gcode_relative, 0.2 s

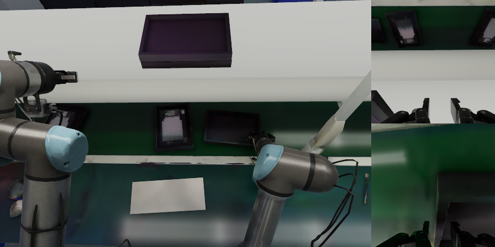R 691 -320 32, 75 -8 -66, 11 99 0, 34. L 480 381 716, 70 1 -71, 0 100 0, 35. Camera 2 3 1223, 53 6 -84, 3 -100 -5

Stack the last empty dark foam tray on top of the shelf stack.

T1 G91 G1 X0.0 Y0.0 Z0.0 A0.0 B0.0 C0.0 S0.0
T2 G91 G1 X0.0 Y0.0 Z0.0 A0.0 B0.0 C0.0 S34.2
